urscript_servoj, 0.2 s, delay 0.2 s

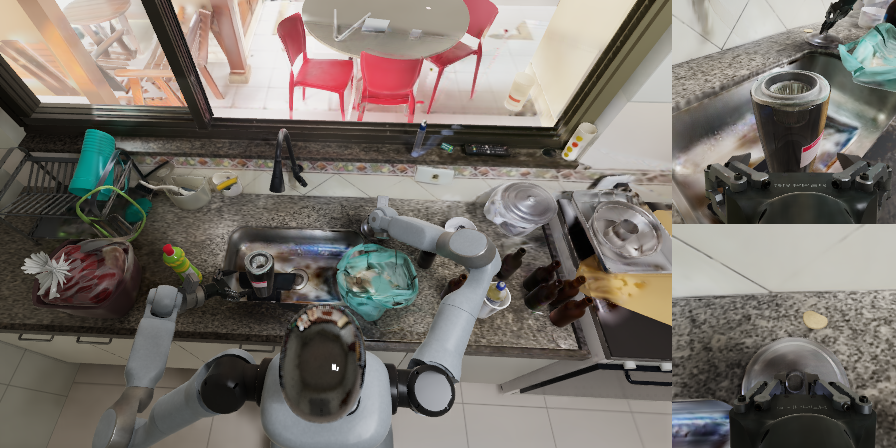R joints -149 -66 83 77 147 -14 41, 685 -157 34, 52 -3 -85, -5 -100 1, 21. L joints 109 -38 -66 -108 -32 24 56, 389 337 69, 54 -61 -59, -72 -69 6, 101. Camera -121 -31 1287, 53 3 -85, 5 -100 -1
servoj([-2.5931, -1.1554, 1.4460, 1.3477, 2.5572, -0.2462, 0.7148]) # right
rq_move(202) # right
servoj([1.8975, -0.6652, -1.1433, -1.8784, -0.5638, 0.4146, 0.9765]) # left
rq_move(1) # left

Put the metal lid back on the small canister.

servoj([-2.4779, -1.0369, 1.4539, 1.4124, 2.5770, -0.3209, 0.7426]) # right
rq_move(244) # right
rq_move(0) # left
